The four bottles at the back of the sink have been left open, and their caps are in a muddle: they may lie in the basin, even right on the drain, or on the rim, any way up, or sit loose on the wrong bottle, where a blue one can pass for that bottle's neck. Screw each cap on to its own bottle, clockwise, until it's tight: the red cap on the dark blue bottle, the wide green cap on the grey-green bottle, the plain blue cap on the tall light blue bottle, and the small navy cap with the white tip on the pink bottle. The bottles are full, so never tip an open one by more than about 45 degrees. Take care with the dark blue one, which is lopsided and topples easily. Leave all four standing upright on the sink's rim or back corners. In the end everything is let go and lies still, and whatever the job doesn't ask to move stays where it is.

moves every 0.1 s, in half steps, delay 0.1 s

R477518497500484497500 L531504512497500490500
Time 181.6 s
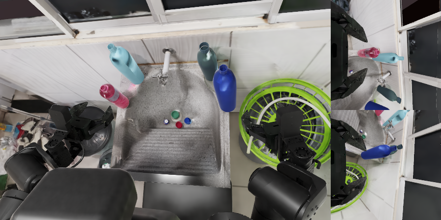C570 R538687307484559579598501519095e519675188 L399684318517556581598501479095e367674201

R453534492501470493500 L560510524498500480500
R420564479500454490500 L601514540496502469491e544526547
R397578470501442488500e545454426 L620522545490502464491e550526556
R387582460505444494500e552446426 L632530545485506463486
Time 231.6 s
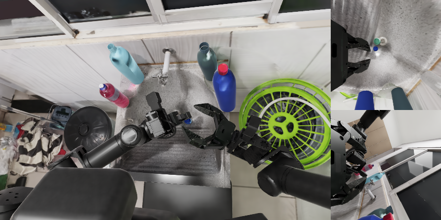C570 R474673299414483548537544582095e574630230 L471750312524593529592468524034e380675250

L479554504502578542510
L432550516504576541512
L418546517503576538509
L422536518504558531506
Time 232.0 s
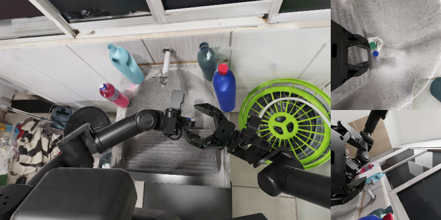C570 R474673299414483548537544582095e574630230 L466762310509597521595497470047e390667266

L438524521506538522500
L473510509503520510500
L488502503501506506500
L496500502
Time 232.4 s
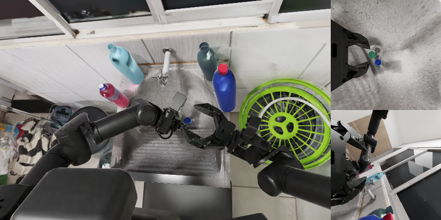C570 R474673299414483548537544582095e574630230 L456767313502598522585510449051e391662272

hold
hold
hold
L500508503
L501518506
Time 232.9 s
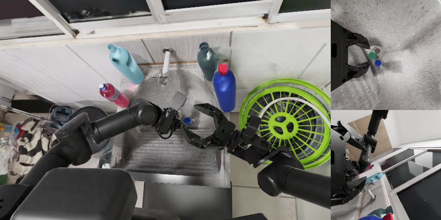C570 R474673299414483548537544582095e574630230 L456767313501598522585510449051e391662272

L497534510
L497546513
L496548512500500503500
L496544512
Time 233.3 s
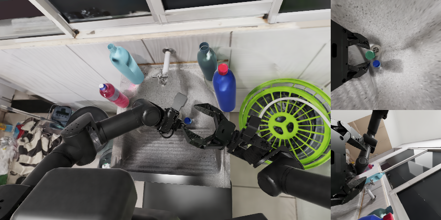C570 R474673299414483548537544582095e574630230 L456774315502598521585510448051e396662272

L497528510502498504500
L495516506
L500508503502500501477
L499504502500500500477
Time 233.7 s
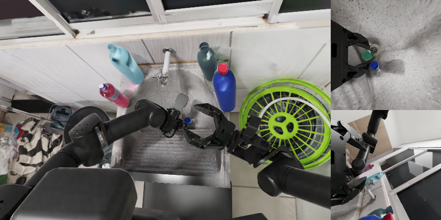C570 R474673299414483548537544582095e574630230 L456779316500598522585512449049e402662271

L500502500500500500481
L497500500500500500489
L497500500500500500489
L497500500500500500489
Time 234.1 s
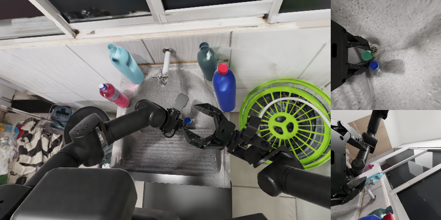C570 R474673299414483548537544582095e574630230 L456779316500598522585511449039e402662271

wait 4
L500482497
L501462496
L518424504509508492490
L531394512521516483490
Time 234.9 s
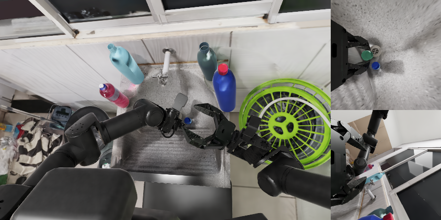C570 R474673299414483548537544582095e574630230 L456772316501597524584512447039e393661272

L544378519536528470490
L550372521548538461490
L534370499555540462490
L519368482558540461490e368486445
